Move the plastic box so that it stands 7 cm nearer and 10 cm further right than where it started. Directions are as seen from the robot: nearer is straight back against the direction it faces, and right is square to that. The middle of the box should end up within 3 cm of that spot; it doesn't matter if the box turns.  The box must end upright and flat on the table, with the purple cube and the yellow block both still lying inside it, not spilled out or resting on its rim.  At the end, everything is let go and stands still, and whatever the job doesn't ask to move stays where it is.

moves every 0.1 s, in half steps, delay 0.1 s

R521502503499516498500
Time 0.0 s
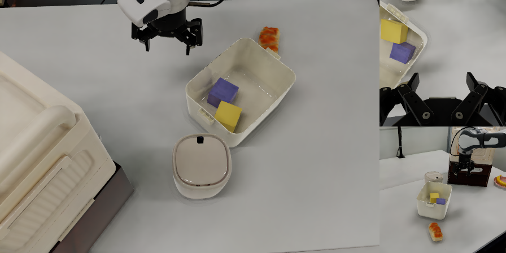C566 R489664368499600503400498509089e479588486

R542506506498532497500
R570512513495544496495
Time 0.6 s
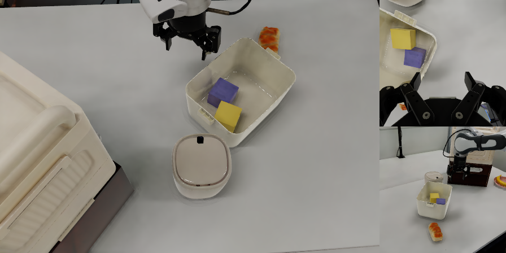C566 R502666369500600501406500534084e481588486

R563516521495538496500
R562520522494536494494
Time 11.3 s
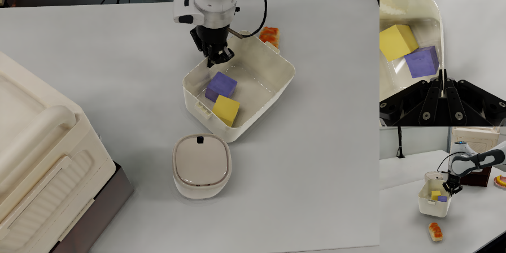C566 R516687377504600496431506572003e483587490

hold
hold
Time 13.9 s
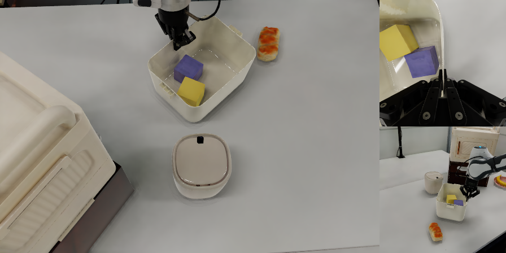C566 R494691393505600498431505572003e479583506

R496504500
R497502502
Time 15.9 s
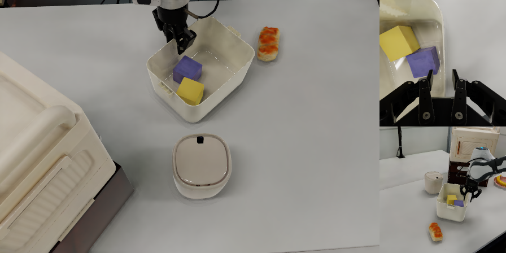C566 R493692393504600495431507572040e479583508

R501504502
R501502502
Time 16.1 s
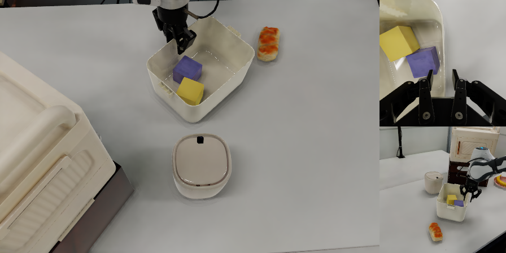C566 R493692393504600495431507572040e479583508

R502502503
R502502503
R502476503502500499511
R500450504502500499511
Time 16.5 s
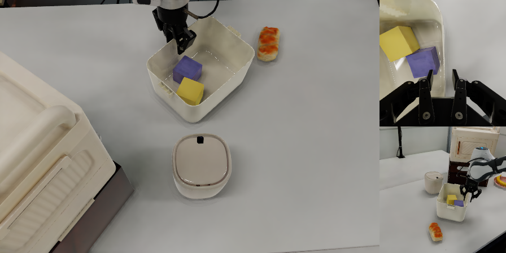C566 R493692393504600495431507572040e479583508

R499414506502500499523
R496384509502500499514
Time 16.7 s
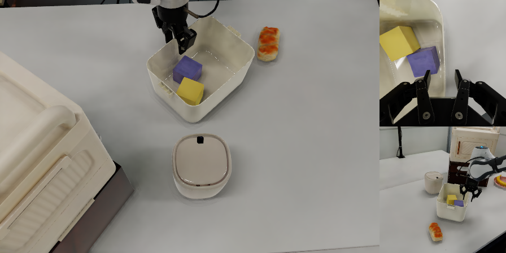C566 R493688392504600495431506572051e479583509

R495378510500500500524
R496382512499500498514
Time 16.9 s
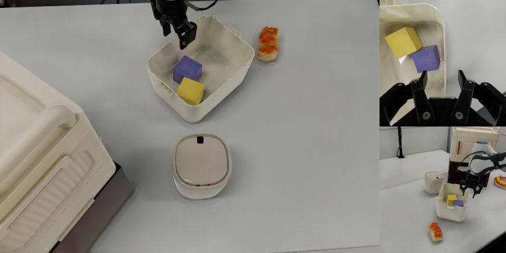C566 R493682392504600496431506572063e479583511

R498420511499500498512
R499456510
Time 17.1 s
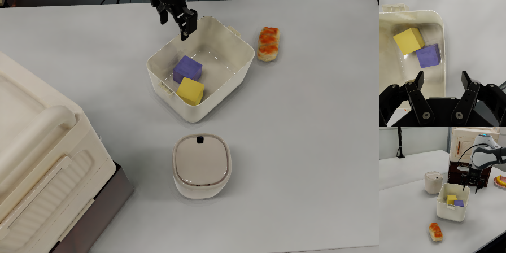C566 R492673393504600495431506572075e479583514

R500484507
R500496504
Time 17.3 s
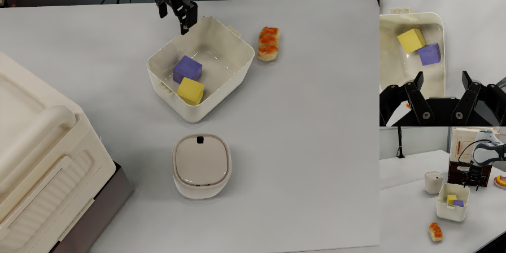C566 R492670393504600494431507572076e479583515

R500498504
R500498504
R502498503
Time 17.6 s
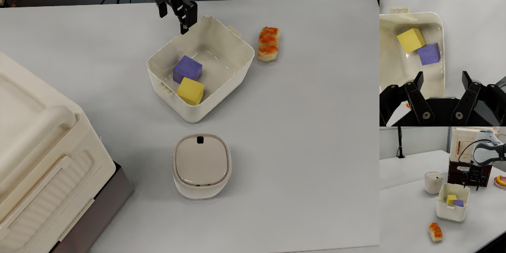C566 R492670394504600495431506572076e479583515

hold
hold
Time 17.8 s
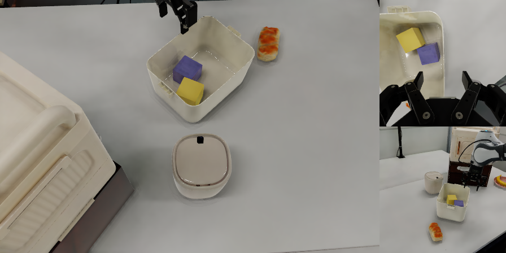C566 R492670394504600495431506573076e479583515

hold
hold
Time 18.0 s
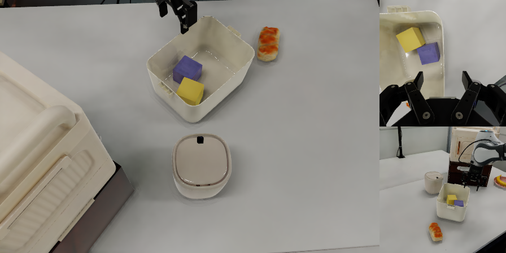C566 R492670394504600495432507573076e479583515

hold
hold
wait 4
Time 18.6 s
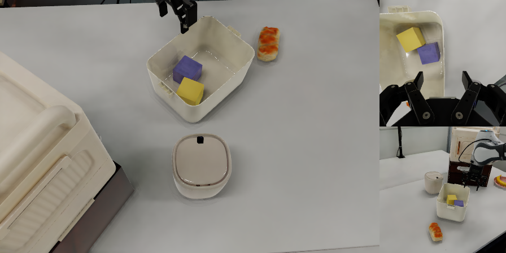C566 R492670394504600495431507572076e479583515

hold
hold
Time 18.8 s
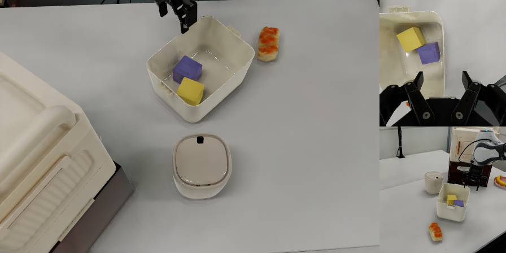C566 R492670394504600495431507572076e479583515

hold
hold
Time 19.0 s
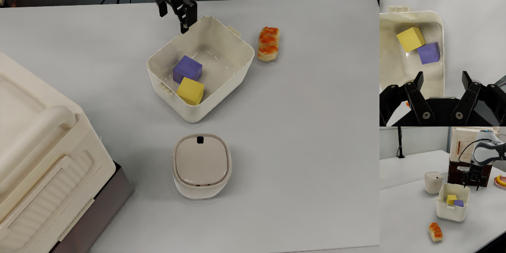C566 R492670394504600495431507572076e479583515

hold
hold
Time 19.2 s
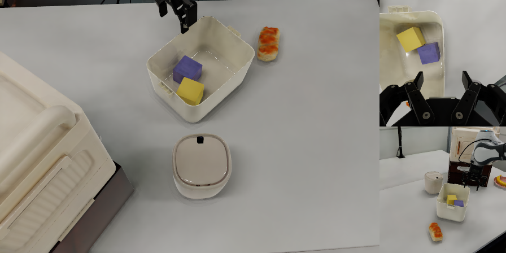C566 R492670394504600495431507572076e479583515

hold
hold
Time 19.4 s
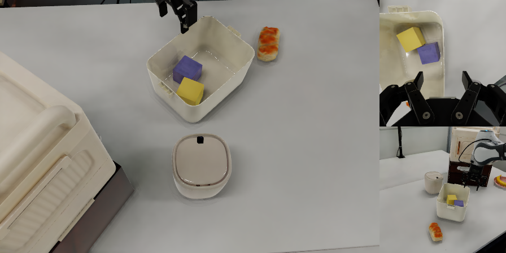C566 R492670394504600495431507572076e479583515

done
